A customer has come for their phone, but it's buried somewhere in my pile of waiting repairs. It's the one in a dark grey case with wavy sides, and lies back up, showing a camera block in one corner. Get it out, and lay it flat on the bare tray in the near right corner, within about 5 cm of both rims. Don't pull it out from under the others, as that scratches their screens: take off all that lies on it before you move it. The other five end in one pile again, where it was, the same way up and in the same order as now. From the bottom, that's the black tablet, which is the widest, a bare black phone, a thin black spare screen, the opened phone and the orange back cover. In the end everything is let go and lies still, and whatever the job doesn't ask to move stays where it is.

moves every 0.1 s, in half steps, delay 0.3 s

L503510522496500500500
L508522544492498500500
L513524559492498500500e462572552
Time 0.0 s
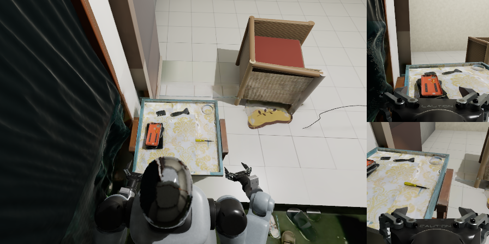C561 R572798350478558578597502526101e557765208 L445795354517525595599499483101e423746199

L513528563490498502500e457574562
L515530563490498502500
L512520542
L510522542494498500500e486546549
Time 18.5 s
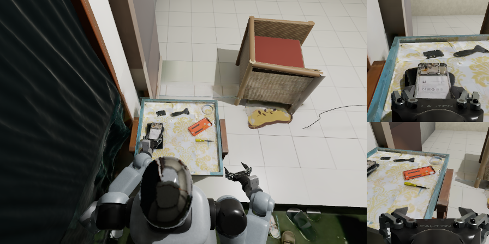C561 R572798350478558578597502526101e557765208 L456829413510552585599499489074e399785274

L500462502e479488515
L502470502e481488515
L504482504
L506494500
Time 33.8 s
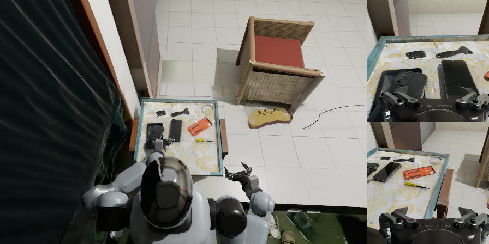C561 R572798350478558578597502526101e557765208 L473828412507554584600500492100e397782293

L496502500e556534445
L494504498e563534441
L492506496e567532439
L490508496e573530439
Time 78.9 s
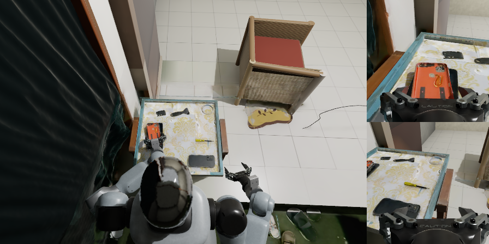C561 R572798350478558578597502526101e557765208 L454830413481554582597499524099e402785291

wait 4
L500472500
L502446498
L529422487506500498500
L553416474510502500500
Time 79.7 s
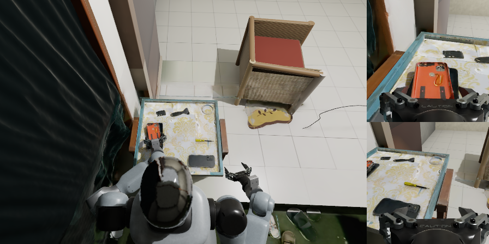C561 R572798350478558578597502526101e557765208 L454830413480554582597500524100e402786292

L565434469510504500500e547526476
L553452472508502500500e553530468
L527480481
L506490496
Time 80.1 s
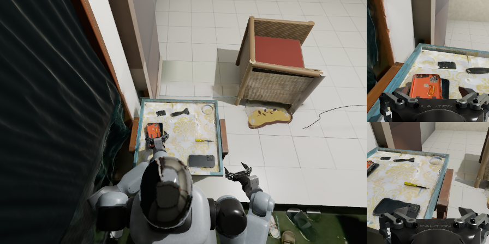C561 R572798350478558578597502526101e557765208 L460816410480550584597501523100e404787292

hold
hold
hold
hold
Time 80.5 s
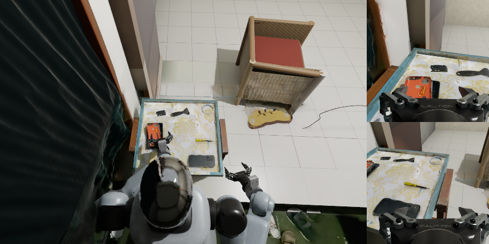C561 R572798350478558578597502526101e557765208 L466812407480548585597500523100e410790288

hold
hold
hold
hold
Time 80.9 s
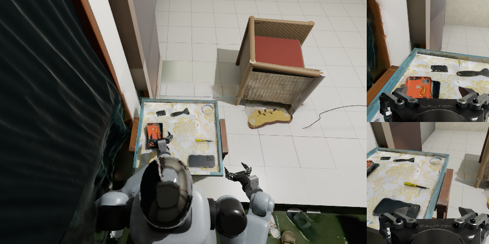C561 R572798350478558578597502526101e557765208 L466812407480548585597499523100e410790288

hold
hold
hold
hold
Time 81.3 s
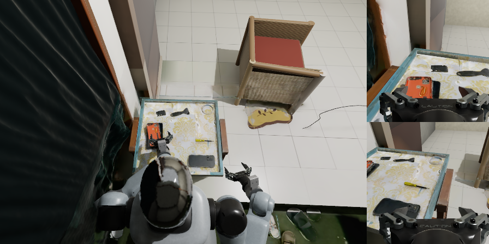C561 R572798350478558578597502526101e557765208 L466812407480548585597500523100e410790288

hold
hold
hold
hold
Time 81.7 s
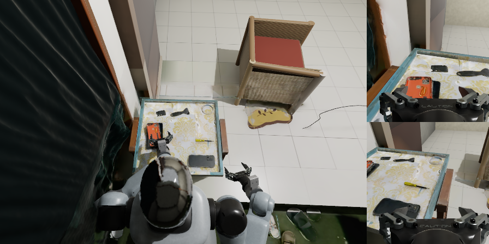C561 R572798350478558578597502526101e557765208 L466812407480548585597500523100e410790288

done
